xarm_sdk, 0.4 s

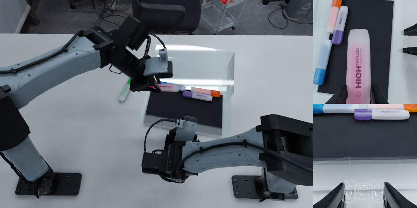R 173 -87 53, 82 -16 -54, -18 -98 0, 41. L 277 3 172, -1 -60 -80, -100 2 -1, 24. Camera -80 3 712, 48 0 -88, 1 -100 1
right.set_servo_cartesian([172.6, -87.4, 52.9, 179.6, -57.0, -10.2])
right.set_gripper_position(355)
left.set_servo_cartesian([277.0, 2.5, 172.3, -179.4, -37.0, -91.6])
left.set_gripper_position(210)

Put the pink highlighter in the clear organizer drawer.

right.set_servo_cartesian([130.5, -82.4, 32.5, 173.5, -55.3, -5.9])
right.set_gripper_position(692)
left.set_servo_cartesian([239.4, -114.3, 157.8, -180.7, -36.9, -97.8])
left.set_gripper_position(0)
